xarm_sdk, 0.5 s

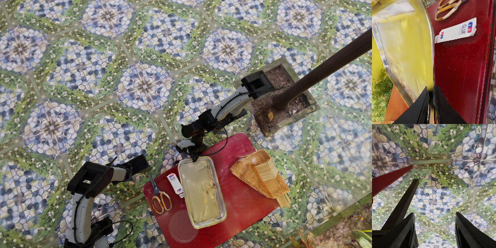R 190 -484 116, -1 1 -100, -4 -100 -1, 49. L 121 18 120, 68 -52 -52, -69 -22 -69, 8. Camera 141 -37 1116, -19 10 -98, 47 88 0
right.set_servo_cartesian([190.5, -483.7, 115.6, -179.6, 0.6, -2.3])
right.set_gripper_position(426)
left.set_servo_cartesian([120.5, 17.7, 120.0, -126.8, -30.2, -106.4])
left.set_gripper_position(72)

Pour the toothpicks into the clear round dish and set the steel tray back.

right.set_servo_cartesian([190.4, -483.9, 115.7, -179.6, 0.6, -2.3])
right.set_gripper_position(424)
left.set_servo_cartesian([103.5, -6.4, 128.7, -126.1, -39.7, -112.0])
left.set_gripper_position(0)
